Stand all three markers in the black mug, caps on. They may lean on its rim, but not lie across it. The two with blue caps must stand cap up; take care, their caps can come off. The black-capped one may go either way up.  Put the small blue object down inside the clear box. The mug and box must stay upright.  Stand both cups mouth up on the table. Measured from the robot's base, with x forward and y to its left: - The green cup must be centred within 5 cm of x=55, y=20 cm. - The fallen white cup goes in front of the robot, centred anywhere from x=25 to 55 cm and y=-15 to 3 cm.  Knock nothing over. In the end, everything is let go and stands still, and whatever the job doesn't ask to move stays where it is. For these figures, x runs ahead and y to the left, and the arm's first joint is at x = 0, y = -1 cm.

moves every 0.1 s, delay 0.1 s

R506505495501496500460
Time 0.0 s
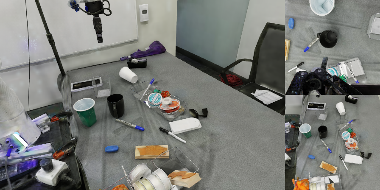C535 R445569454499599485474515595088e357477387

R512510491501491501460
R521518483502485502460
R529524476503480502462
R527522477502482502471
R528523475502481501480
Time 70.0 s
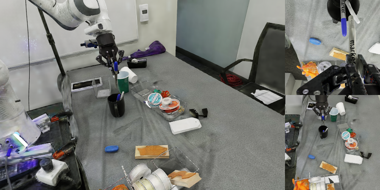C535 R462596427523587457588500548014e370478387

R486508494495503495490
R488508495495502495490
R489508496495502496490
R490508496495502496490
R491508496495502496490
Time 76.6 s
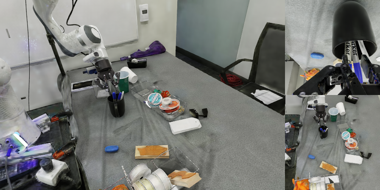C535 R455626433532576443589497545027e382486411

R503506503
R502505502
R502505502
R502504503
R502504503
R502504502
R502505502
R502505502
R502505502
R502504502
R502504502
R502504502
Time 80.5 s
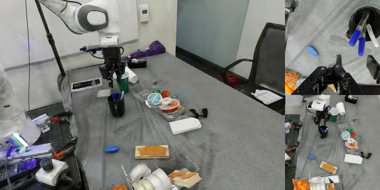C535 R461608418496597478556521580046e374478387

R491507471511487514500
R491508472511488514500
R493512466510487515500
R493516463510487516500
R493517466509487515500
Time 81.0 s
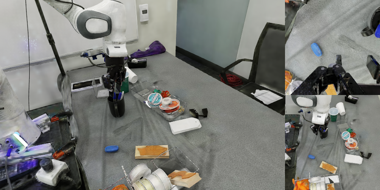C535 R461611405485598487541518589046e377479385

R496520466508487516500
R498522467508487516500
R499522469507488516500
R501525469507488516500
R501528469507487517500
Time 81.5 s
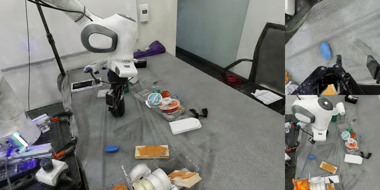C535 R461619392472596491526516595046e385481388

R502529469508487517500
R502532470508488517500
R502533471509488516500
R502532476508489515500
R502524485507491512500
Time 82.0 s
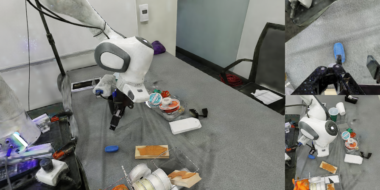C535 R461630379457590492509513599046e400488394

R501521492507493510500
R500517498508494509500
R499515500508495508500
R499512501507497507500
R499510501507497506500
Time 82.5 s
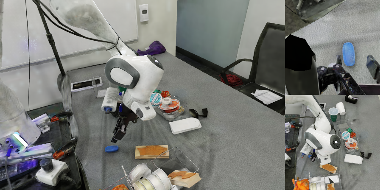C535 R460639373449585493499508600046e411496396

R500507503506498505500
R500506504506498505500
R500505504506499505500
R499505504506499505500
R499503504505499504500
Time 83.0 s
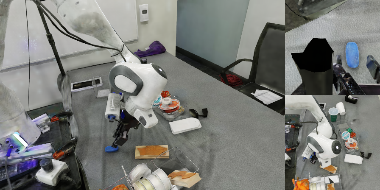C535 R460644371445583494495504600046e416500396

R500501505504499503500
R500498507504500503500
R500496508504500502500
R500495508504501502500
R500495507504501502500
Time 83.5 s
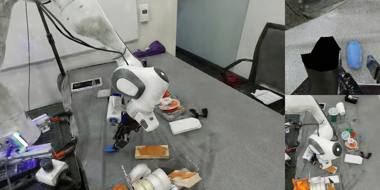C535 R460645370444582494494503600046e417502396

R499495507504501502500
R499495508504501502500
R499496508504501502500
R499496508503501502500
R500496508503501502500
R500495508503501502500
R500495508503501502500
R499495507503501502500
R499496507503501501500
R499496507503501501500
R499496507503501501500
R499496507503501501500
R499496507503501501500
R499496506503500502500
R499496505
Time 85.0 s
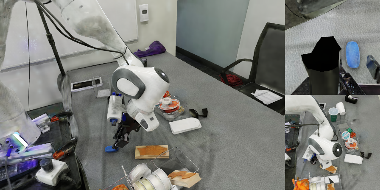C535 R460645371443582496495502600046e418502396

R500497503
R500498502
R500498502
hold
hold
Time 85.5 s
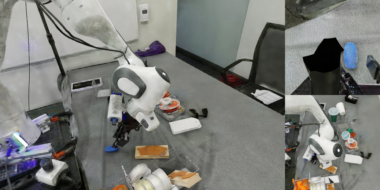C535 R460644372442582496494500600046e418502396

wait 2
R498506501500500500495
R497513500500500500495
R495521500
R494528499
R495529497
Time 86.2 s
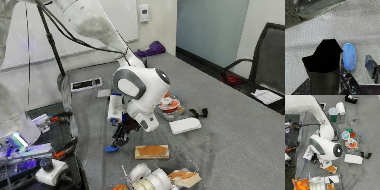C535 R459646373441581497495500600041e418503397

R496528496
R497523496
R499518497
R500513497
R501510497
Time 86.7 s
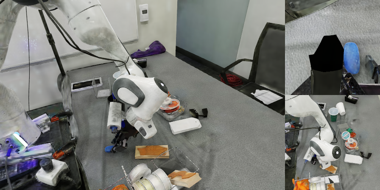C535 R457654373440580497495500600041e422507398

R502508497
R502507497
R502507498
R502506498
R502506498500500497460
R502506497500500497460
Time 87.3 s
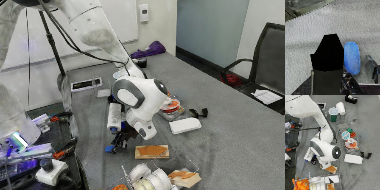C535 R457654373441580497495500600039e422508398

R502506497500500497461
R501506497500500498471
R501506497500500498472
R501506497500500498472
R501505497500500498472
R501505497
R501505497
R501505497
R501505497
R501494497
R502483497
R499475501
R495469504500501497490
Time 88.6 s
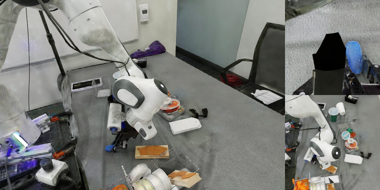C535 R458653373442581498495499600028e421506397

R481461518500503497490
R468457530500505496490
R460457537500507496490
R458460540500507496490
R459463538501507495490
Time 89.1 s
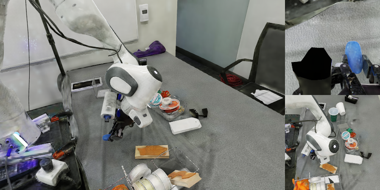C535 R454643381444583502499496600028e413498396

R467473527500506495490
R470477528500507494490
R472479531500508494490
R472479538500509493490
R477483532499508494490
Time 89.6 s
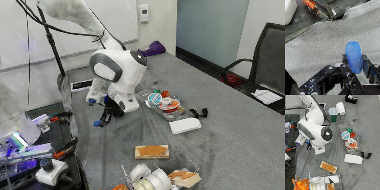C535 R444634392447585507505495600028e399488393

R478483535499508493490
R480483538498509492490
R480483543498511492490
R482486535498509493490
R484487537498510492490
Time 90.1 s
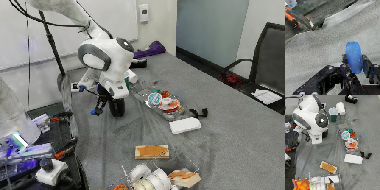C535 R438628407454588511514495599028e387482390

R486488538498511491490
R487489544497512491490
R488491535497510493490
R489491537497510492490
R491492539497512492490
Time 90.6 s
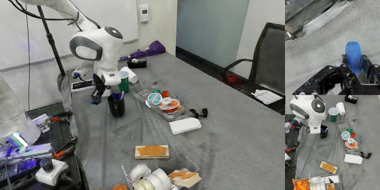C535 R436625420461591513522496597028e380480389

R492492544496513491490
R491493536497511492490
R491493537497510492490
R491493538497511492490
R491492542496512492490
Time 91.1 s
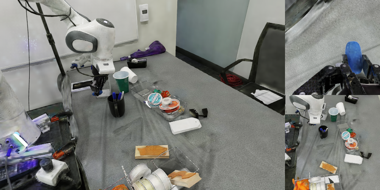C535 R435623434471595513533498594028e375479389

R491494534497510493490
R490493535497509493490
R491493536496510493490
R491492541495510492490
R493493533495508493490
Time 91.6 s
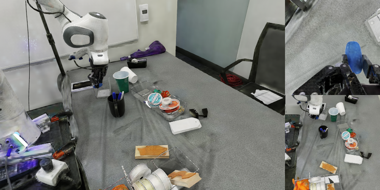C535 R432620450480597511544498590028e372478391

R494492535495507493490
R496492536494508492490
R496492541494509492490
R497495534495507493490
R497498535495507493490
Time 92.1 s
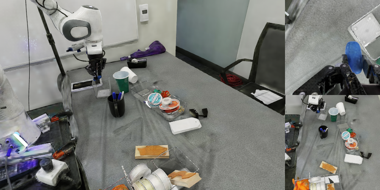C535 R430617463488599508550499586028e371478393

R499502532495507494490
R499503532495507494490
R499503531495506494490
R499504527496505495490
R500504519497503496490
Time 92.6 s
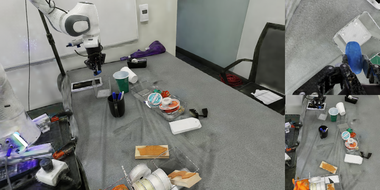C535 R428616475495600503557500582028e372479398

R500506514497503497490
R501507511497503497490
R500508510498503497490
R499508511498502497490
R499508511498502497490
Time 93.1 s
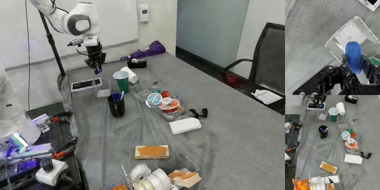C535 R428617479496600502559501581028e374480401

R499508511498502496490
R500508511498502496490
R500507508499502497490
R500505506
R501504504
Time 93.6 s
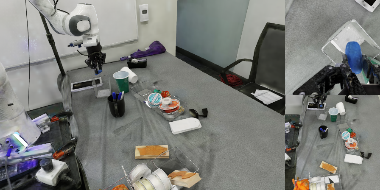C535 R427619481498600500560501580028e375481403

R501503503
R501502503
R501502503
R501502503
R501503503
R500503502
R500503502
R500502502
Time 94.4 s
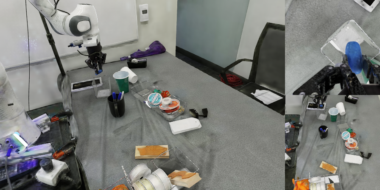C535 R427619482498600500561501579028e375481404

R500502502
R500502502
R500502502
R500502502
R500502501
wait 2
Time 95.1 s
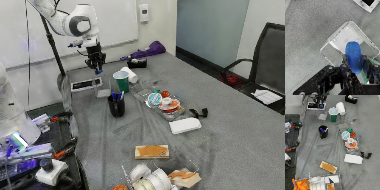C535 R427619482499600500561500579028e375481404

R502500499
R502500499
hold
hold
hold
R501506499
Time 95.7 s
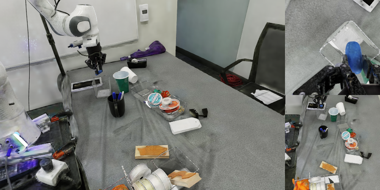C535 R427620482500600500561500579028e376482405

R501512499
R501527499
R500539499
R499535498
R498537497
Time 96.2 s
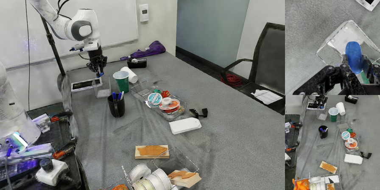C535 R428627483500600500561500579028e379484408

R498534498
R498531498
R498522498
R499518498
R499515499
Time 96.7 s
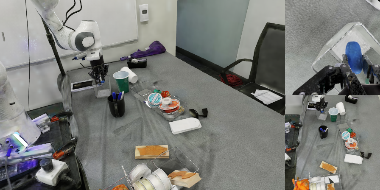C535 R428638482499600500561500579028e384487415

R500513499
R500513499
R500512500
R500511500
R500510500
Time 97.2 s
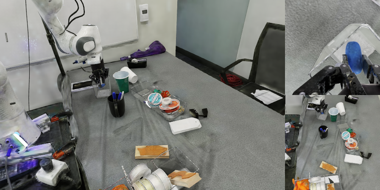C535 R427643482500600500561500579028e386490417

R501510500
R501507500
R501505500500500500514
R501502501500500500506
R501500501500500500506
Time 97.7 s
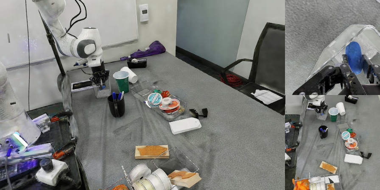C535 R427646482499600500561500579033e388491419

hold
hold
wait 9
R499492499
R499484499
R499465499
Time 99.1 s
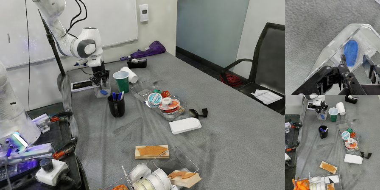C535 R428645482500600500561500579033e387490418

R499446498
R499437499
R498435500499500500500
R505448510497502499540
R512463519494504498540
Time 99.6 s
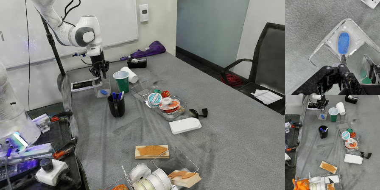C535 R430628484502600499561499579036e382486412

R513478521494505498540
R518490528493505497540
R522499533492505497535
R526503537492505496526
R529507541493505497517
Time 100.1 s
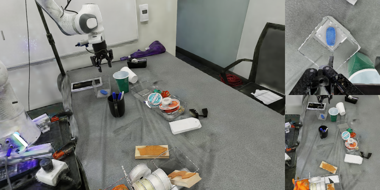C535 R437621493507599492566501575079e382487415

R530510542495505498509
R529512541496504499500
R530512541496504499500
R530512542496504498500
R530511544496504497500
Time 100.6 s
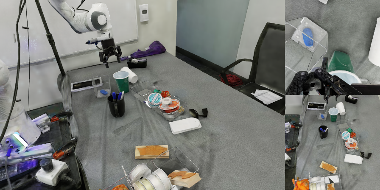C535 R448623507510599488570502571088e389497426

R529513543496505497500
R527514540497505497500
R524515535497504498500
R520514529497503498500
R516515521497503499500
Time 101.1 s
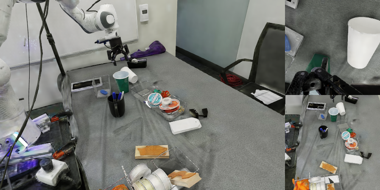C535 R458627519514598484574500567088e393508436

R511515515497503499500
R508514511498502499500
R505513508
R503511506498501500500
R503510505
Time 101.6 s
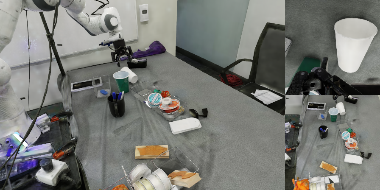C535 R461631523516597482576499565088e396515441

R503509505498502500500
R502509505
R500507504
R499505503
R498503502
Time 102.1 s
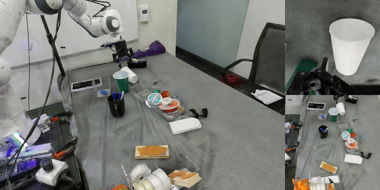C535 R463634524517597481577499564088e396518443

R497501501
R497501501
R497501501
R496502501
R496502500
R496502500
R497502500
R497502500
R497502500
R496502500
R496502501
R496501501
R497501501
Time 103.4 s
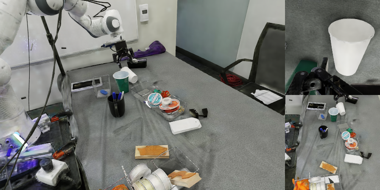C535 R463634524517597481577499564088e396519443

R497501501
R498501500
R497501500
R497501500
R497501500
R497501500
R497501500
R498501501
R498501501
R498501501
R499501501
hold
R500506500
R501512498
R504524496
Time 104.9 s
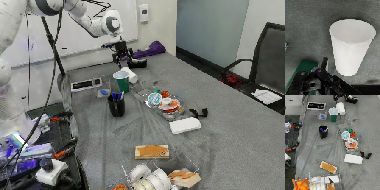C535 R463635524517596480577500564088e397520444

R506534494
R508537495
R508536496502499500500
R507530498
R507524500
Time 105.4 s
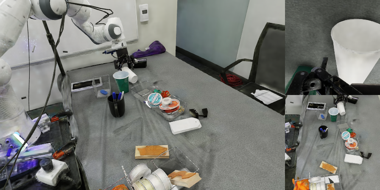C535 R464647520516596478577502564088e398524446

R506516501503499500500
R506512502503499500500
R506508503503499500500
R506506503
R505504503
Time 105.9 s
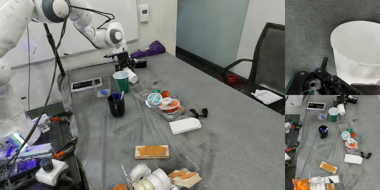C535 R465651519516596478577502564088e399527447

R505504503
R504503503
R504503503
R504503503503499500460
R504502503503499500460
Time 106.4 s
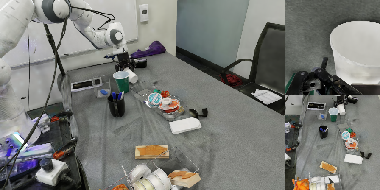C535 R465651519516596478577502564087e399527447

R504502503503499500460
R504502503502499500460
R504502503502499500460
R504502503502499500460
R504502502502499500460
